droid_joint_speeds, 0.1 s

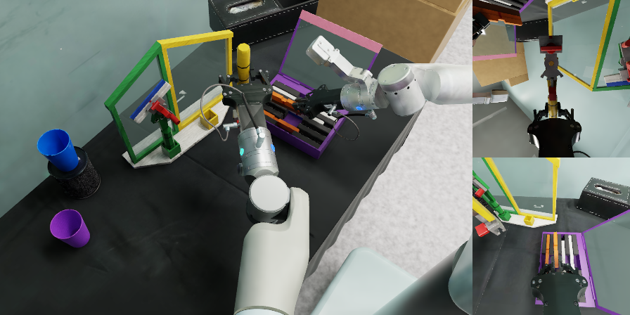R joints 18 39 -42 -116 73 37 -57, 475 -140 95, 75 8 -66, 10 -99 0, 9. L joints -58 45 85 -101 120 20 -16, 531 7 288, 73 -68 9, 68 73 0, 22. Camera 213 419 840, 33 -40 -86, -78 -63 0

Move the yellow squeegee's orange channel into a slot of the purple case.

[-0.02, -0.08, 0.00, 0.04, -0.03, -0.06, -0.09, 1.00, 0.00, 0.00, 0.00, 0.00, 0.00, 0.00, 0.00, 1.00]
